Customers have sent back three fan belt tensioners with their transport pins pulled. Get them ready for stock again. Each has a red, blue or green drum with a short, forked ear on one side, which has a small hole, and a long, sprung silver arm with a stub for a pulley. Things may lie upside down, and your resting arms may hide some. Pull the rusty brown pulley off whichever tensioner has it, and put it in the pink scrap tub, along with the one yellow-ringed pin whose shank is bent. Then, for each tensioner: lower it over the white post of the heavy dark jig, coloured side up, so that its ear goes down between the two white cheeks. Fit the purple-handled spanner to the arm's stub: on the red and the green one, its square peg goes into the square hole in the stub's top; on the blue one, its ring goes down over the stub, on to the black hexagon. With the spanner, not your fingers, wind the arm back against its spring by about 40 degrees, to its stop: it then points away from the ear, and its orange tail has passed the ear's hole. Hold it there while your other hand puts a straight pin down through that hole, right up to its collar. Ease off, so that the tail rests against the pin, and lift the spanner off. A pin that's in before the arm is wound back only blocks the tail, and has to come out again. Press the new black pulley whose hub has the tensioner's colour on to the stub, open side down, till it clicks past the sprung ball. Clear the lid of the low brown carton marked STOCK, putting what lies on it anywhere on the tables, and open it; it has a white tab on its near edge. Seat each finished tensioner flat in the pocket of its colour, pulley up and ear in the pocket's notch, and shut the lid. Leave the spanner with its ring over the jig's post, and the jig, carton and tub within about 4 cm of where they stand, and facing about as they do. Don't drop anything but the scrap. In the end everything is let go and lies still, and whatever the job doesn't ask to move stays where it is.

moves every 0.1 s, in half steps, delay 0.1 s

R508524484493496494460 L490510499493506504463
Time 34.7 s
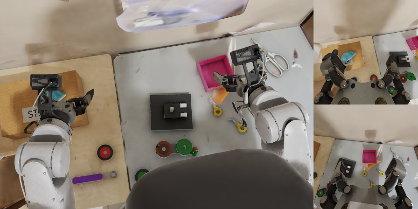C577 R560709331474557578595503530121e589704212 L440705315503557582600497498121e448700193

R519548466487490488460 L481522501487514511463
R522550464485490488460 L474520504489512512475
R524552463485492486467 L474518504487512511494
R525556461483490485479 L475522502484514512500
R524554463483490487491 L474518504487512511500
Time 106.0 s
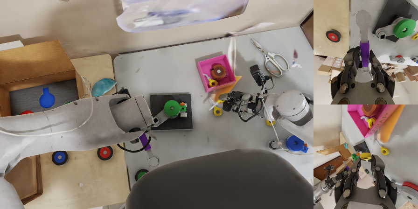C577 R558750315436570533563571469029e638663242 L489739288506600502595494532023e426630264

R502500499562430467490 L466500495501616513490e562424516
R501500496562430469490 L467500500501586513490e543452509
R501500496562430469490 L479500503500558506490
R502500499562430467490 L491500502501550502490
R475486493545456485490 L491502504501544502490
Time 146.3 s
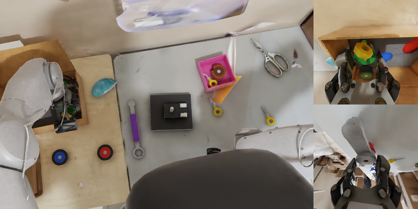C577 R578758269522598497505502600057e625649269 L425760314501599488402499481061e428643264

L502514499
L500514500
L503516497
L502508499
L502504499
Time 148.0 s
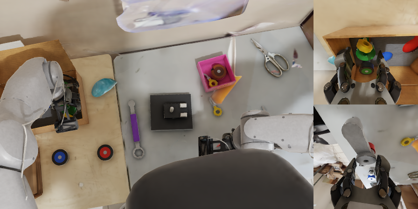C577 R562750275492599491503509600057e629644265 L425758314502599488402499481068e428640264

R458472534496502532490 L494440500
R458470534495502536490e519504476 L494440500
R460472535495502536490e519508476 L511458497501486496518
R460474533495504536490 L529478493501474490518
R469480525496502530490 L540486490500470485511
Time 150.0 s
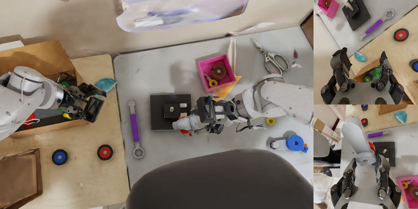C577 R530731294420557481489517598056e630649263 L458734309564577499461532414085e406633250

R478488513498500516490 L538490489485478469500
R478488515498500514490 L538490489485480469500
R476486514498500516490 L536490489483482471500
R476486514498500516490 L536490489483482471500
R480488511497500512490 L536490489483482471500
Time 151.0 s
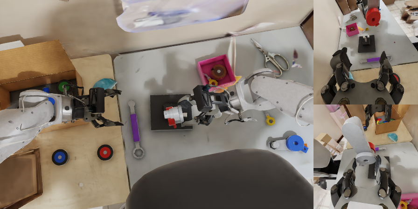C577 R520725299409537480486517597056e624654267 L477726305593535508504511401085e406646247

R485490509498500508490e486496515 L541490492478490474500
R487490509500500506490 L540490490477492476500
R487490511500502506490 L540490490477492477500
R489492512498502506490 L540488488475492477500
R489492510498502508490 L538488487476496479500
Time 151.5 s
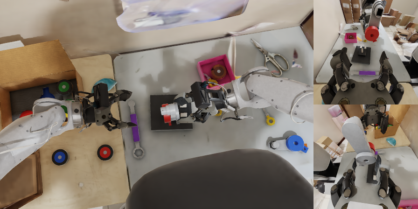C577 R516723301407532480485517597056e621655270 L487723303598515512514489402085e408653246

R490492506498500506490 L532492488482498483500
R493494504e489494510 L526494494485498486500
R495494505e491490510 L514498495492498492500
R496494507501500502490 L511498497493500494500
R497496505499502504490 L514496495491500494500
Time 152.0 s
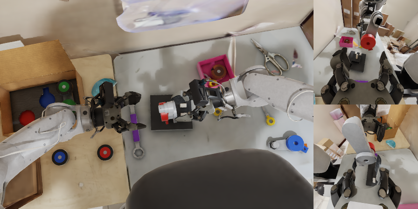C577 R514722302406529480484517597056e619654271 L493721302599505513514475404085e410657247

R497496505 L516496496489500493500
R497496503499500504490 L514496493489500493500
R495496505 L514498495491498494500e512498511
R495498505e491490510 L514498495491498494500e513496514
R497496503e494490509 L510500494
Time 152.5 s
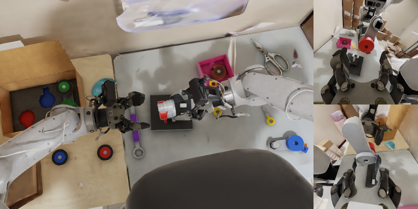C577 R513722303406526480484517597056e618655272 L497720301599500514513466407085e412657248

R501498504 L503500495
R501496504
hold
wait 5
L517500505
L531500508501502498500
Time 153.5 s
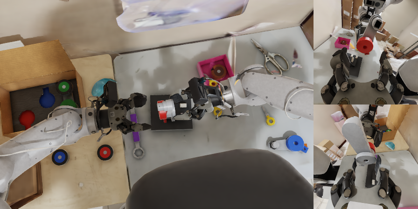C577 R513721303406526480484517597056e618654273 L498720301599499514513465407085e413657249

L531498506
L526500505
L524502502
L522500502
L515500500
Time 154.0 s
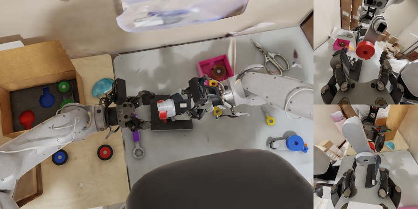C577 R513721303406526480484517597056e618653273 L504719302599499513512465407085e416658251

L513500499
L514500502
L518500501e513496512
L518500501e513496514
L515502500
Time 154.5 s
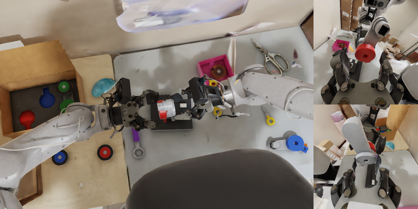C577 R513721303406526480484517597056e618653273 L507719303599498513512465407085e418658252

L508500500500500500460
L502502501500500500460
L501502498500500500460
L500502500500500500460
L501502498500500500460
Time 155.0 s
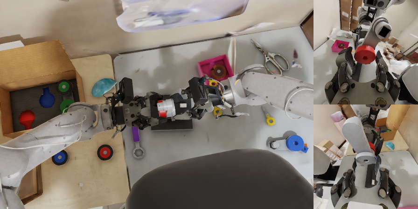C577 R513721303406526480484517597056e618653273 L508719303599498513512465407061e419658253

L501502498500500500460
hold
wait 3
R500502500500500500524
R500502500500502500524
R500502500500500500520
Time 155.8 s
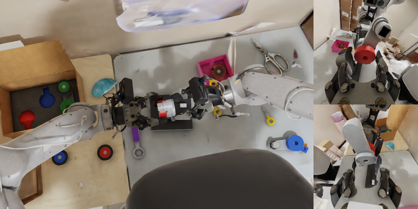C577 R513721303405526480484517597067e618653273 L508720302599498513512465407061e419658253

R501504496500500500505 L501494504
R501504498 L501494504
R499504496 L501494504
L501494504
R512498501 L501496502
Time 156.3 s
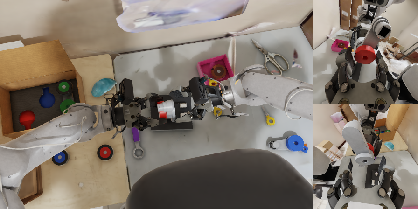C577 R513721303405525481485517597079e618654273 L508720302599498513512465407061e419658253

R522496504
R523494506
R517494505
R515494504
R515494504
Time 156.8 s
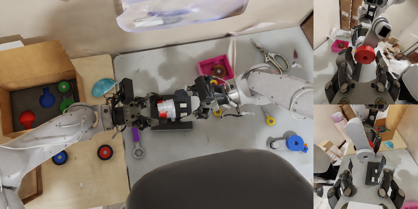C577 R517720304405525481485517597079e620653272 L509720303599498513512465407061e419658253

R515496504e501484504
R515496504e500482506
R509498504
R501498502
hold
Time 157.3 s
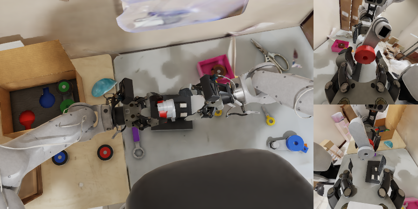C577 R520719304405525481485517597079e621650272 L509720303599498513512465407061e418658253

hold
hold
R529500508497502495476 L482502499497500503490
R559502513496506491476 L464506497492500506490
R558518517494514482485 L471512501486498513490
R539534510492518477500 L493514502481498516490
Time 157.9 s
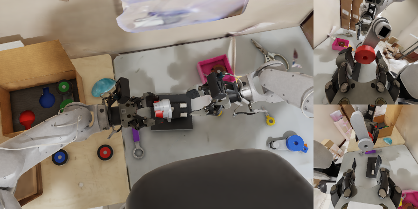C577 R527721306406530483489520597057e624648270 L505720303599502514513461409061e417656253

R528536503492520475500 L506508502481500518490
R528538503492520475500 L504512501481500518490
R528536503494522476500 L503510503480498520490
R528538503494522476500 L504512501480498520490
R529536501494524476500 L504510501480496520490
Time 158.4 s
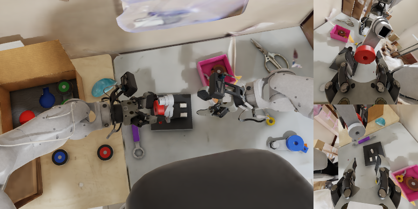C577 R535731308414550498513526596056e629644266 L506723304597520514523448417061e415648255

R528536503494526474500 L503514503479496524490
R527536501494526474500 L506510500479496524490
R527536501496526474500 L508508502479496524490
R515520498465546493500 L506510500479494525490
R502502494433568511500 L506510502480494528490
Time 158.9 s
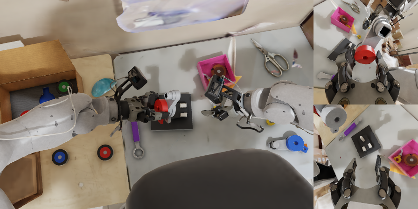C577 R543740309429569514545528585056e632643263 L508726305590542514539440430061e417639258

R501500498426574516500 L506510500480492528490
R501500496426572516500 L506510502480492528490e512474509
R501502496426572516500e509524482 L506510500480492528490e512480509
R501502498426572516500e509526480 L509504504483488526490
R502502499426574516500 L508498502462468511490
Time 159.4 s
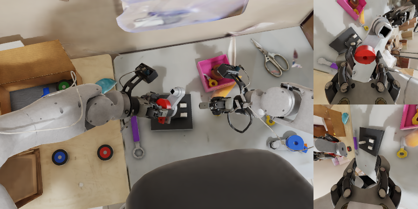C577 R542740307430569515571571505056e633646260 L508730306574567512561442447061e420632261

R502502499426574516500 L504496499441446495490
R502502501428574516500 L499502498437436490490
R502504499426574516500 L499502498437434490490e471540478
R502502499426572516500 L499500496435436487490e471544476
R502502501428572514500 L503496497436436485490
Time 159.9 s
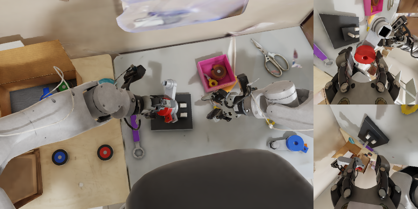C577 R541739307429569515531550419056e635650257 L509730306569571512569430519061e418635260

R502502501426574514500e505522483 L501500498437436488490
R501502496426572516500e505522483 L500500500437434488490
R500502494425572518500 L502504499457456505490
R501504496426574516500 L506508502478480521490e516512508
R512518501459554500500 L515504504485488525490e528506518
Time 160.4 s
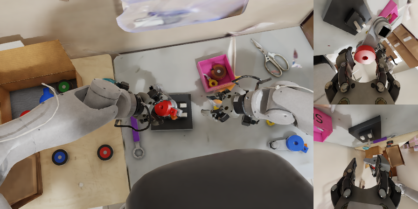C577 R541738308430570515463483409056e636653254 L509731305563576512542454578061e416641257

R522532502490532483500 L515506504485484525490
R523534498497526479500 L511508505487484528490
R524536496497524479500e501520488 L510504509489486526490
R522536495499524481500e497526487 L512504509490486524490
R519536497498526483500 L511508507490484524490
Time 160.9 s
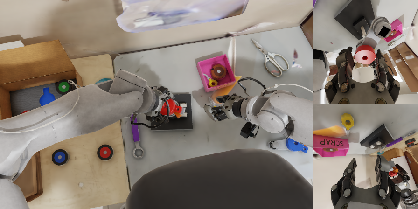C577 R547746310448581528433482428056e636655253 L511733306541591508539475589061e426641263

R518538494498526483500 L511508507491484525490
R517536498500524485500 L508508508494486523490
R510530492501518490500 L508508508494486521490
R506524493500514492500e492530490 L506512508494484521490
R505520495500512494500e493530486 L508512508494484521490
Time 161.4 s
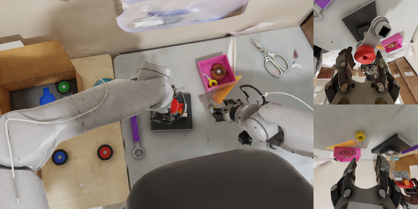C577 R553754311468586538417494445056e634660252 L513735307519598505529490595061e439640268

R505520495499512496500 L506512508495484519490
R511522499500512494500 L506510508497486518490
R510520501502512494500 L504512507497486518490
R506514500501508496500 L505518503499490512490
R502510499501504498500e495520486 L501520502499496504490e514532495
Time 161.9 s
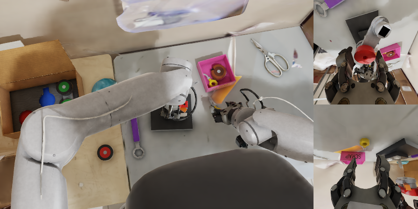C577 R556759312477588542411498454056e632665251 L515737309502600503517497598061e452641270

R502508501501504498500e496522484 L498520501499498502490e502536492
R501510496 L500520500498496501490
R501508496498504499500 L500518500
R504506501501504498500 L502518501499498502490
R502506501 L500514500
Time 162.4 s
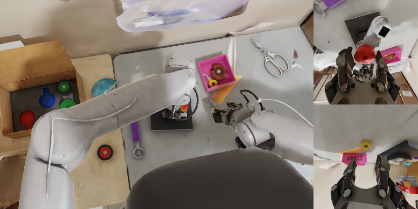C577 R557760312480588543410500457056e632668249 L515741309499600502515498599061e455647269

R501504498 L498510499e497516495
Re498510491 L496506501e495514497
Re498510491 L498504499
R497502497 L496502501
R496502499 L496502501
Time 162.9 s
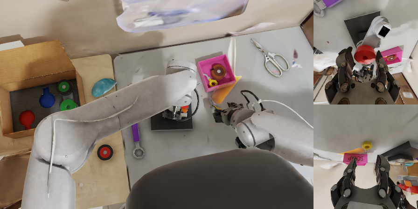C577 R557761312480588543409501458056e631669248 L516742309498600502515498599061e455649269

L498502501
hold
hold
hold
hold
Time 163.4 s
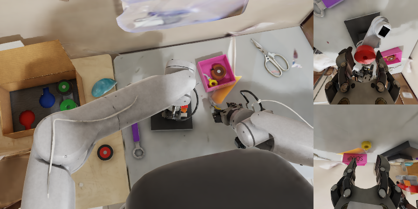C577 R557761312480588543410500457056e631669248 L515742309498600502515498599061e455649269

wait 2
L500506500
L500512500500498500490
L498512499
L500512500
L499514502
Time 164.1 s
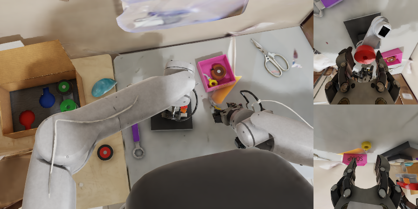C577 R557761312480588543410500457056e631669248 L515744310498600502514498599061e456650268

L500514500
L501512498
L501512498
L501512498
L500512500
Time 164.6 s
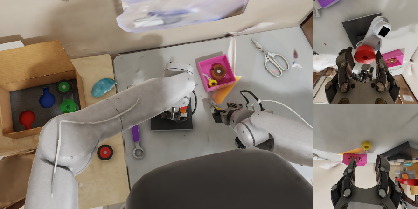C577 R557761312480588543410500457056e631669248 L515747310498600502514498599061e457651268

L500514500
L498514499
L498512499
L500514500
L500512500
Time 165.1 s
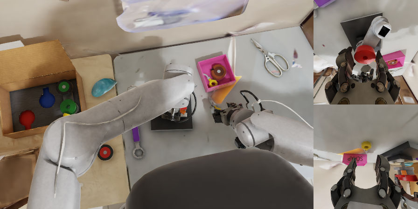C577 R557761312480588543410500457056e631669248 L515751310499600502514498599061e458653267

L498512499
L498514499
L498514499
L500512500
L500514500
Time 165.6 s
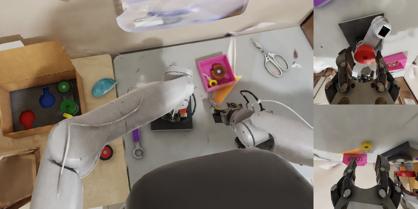C577 R557761312480588543410500457056e631669248 L515754310499600502514498599061e459655267

L498512499
L499512498
L500514500
L500514500
L498506499
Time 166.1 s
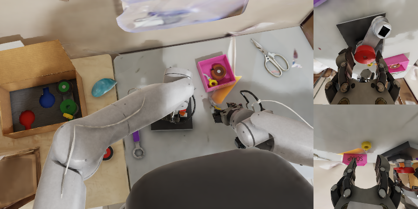C577 R557761312480588543410500457056e631669248 L515757310499600502514498599061e461656266

L500500500
hold
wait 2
L500500500500500500517
L500500500500500500517
R498500499 L500500500500500500515
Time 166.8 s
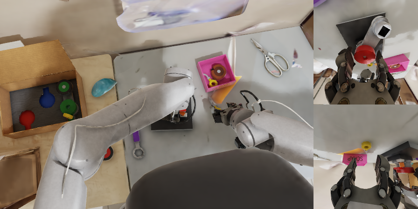C577 R557761312480588543410500457056e631669248 L515757310498600502514498599068e461656266

R498502499
R500502500500502500500 L500470500
L500440500
L500448506
Re499512489 L484474500506516500474
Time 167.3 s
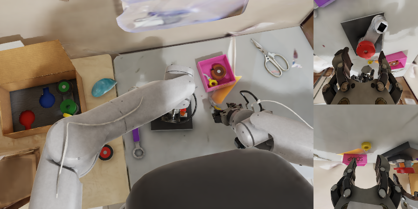C577 R557761312480588543409501458056e631670248 L515750309498600502514499599077e458653267

Re499512489 L467486491508530502474
R499504496 L455488488509534504484
L457486489510534503500
L458488487509534504500
L457490489509534504500
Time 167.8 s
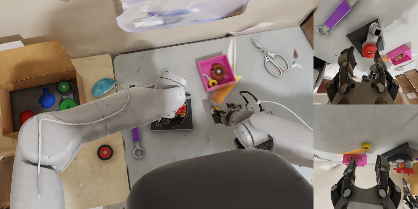C577 R557762312480588543409500458056e631671247 L507747307498599510540492591052e447648268

R500502500 L460496487509536506500
L459502489511534507500
L464508488509534506500
R500500500498500499500 L462512486508534508500e483468502
R500502500 L464516488510534509500e493468504
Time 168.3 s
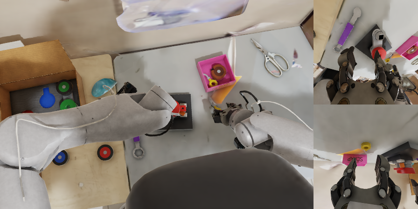C577 R557762312481588543409500458056e631671247 L498747304498598519567487573052e438643267

Re498510493 L463520492510534511500
Re498510491 L465526491508532510500
R499504498 L468530489510532511500
L468532489509534513500e509488504
L468532488507534512500e515488506
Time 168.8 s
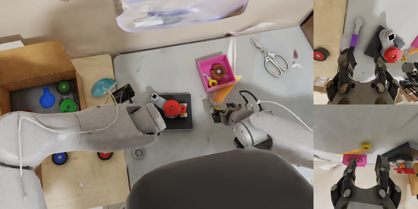C577 R557762312481588543409500458056e630672246 L490753302497596529587488548052e436640268

L471526492509530513500
L475524491507524512500
L483520494504520509500
L491512494501512504500
L490510497503510505500
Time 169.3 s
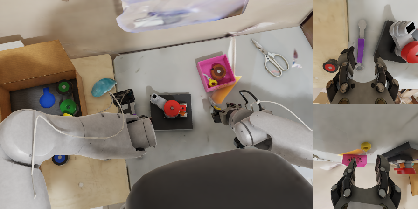C577 R556762312481588543409500458056e630672246 L484759301496593535596494527052e439638268

L492510498503510505500
R500500500500502500500 L491510496503510505500
L491512494503512505500
L491512494503512505500
R498500499 L491512494501510504500
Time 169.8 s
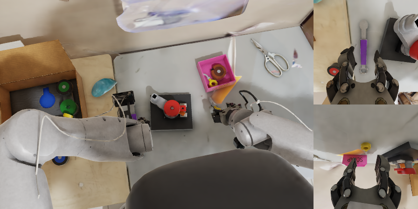C577 R556762312481588543409500459056e630673246 L482762301496592539598497517052e440639269

L495508495501506502500
L499504498
hold
hold
hold
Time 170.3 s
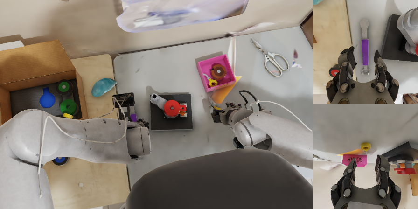C577 R556762312481588543409500459056e630673246 L481763300496592540599499514052e441640269

R500516500 L500516500
R502534501498498501500 L499532502498500499500
R502540499 L498538499
R504536501 L498534501
R500526500 L500524500
R501518498 L500516500
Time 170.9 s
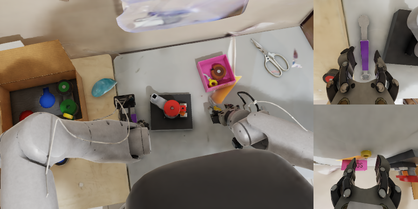C577 R557769312480589542409499458056e628675246 L481770300496592539599498514052e443644268

R501508498501500498460 L500508500500500500460
R500504500501500498460 L499504498500500500460
R500502500500500500460 L500500500500500500461
R500500500502500501472 L500500500500500500477
R502500501500500500472 L500500500500500500477
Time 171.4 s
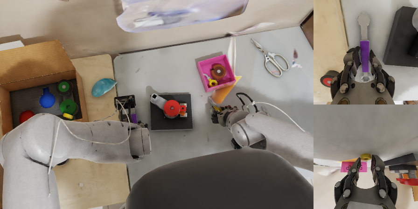C577 R556771312480589542409500459029e627676246 L481771300496592539599498514024e443646268

R502500501500500500472 L500500500500500500477
hold
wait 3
R502476501 L500476500
R500452500 L500452500
R498460506 L500462508e477478500
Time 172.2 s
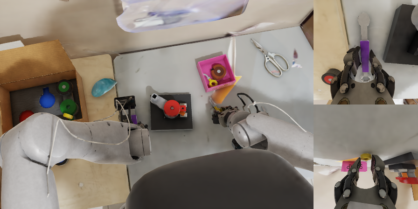C577 R557768311481589541409499459029e628675246 L481769299496592538599499513024e443644268

R498482506 L500484508e484496498
hold
hold
hold
hold
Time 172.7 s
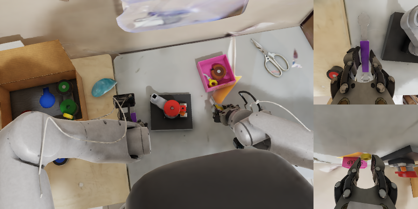C577 R557765312480589542409500459029e630673246 L481766300496592539599498514024e440642268

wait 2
R485472502503490497490 L501492502498504499490
R471446501508482494490 L501484502498510499490
R462432503510480494490 L500480506500512500490
R478456498505486495490 L497486503499506502490
R477456500507486496490 L499486504499506502490
R474446497508482492490 L501484504499510502490
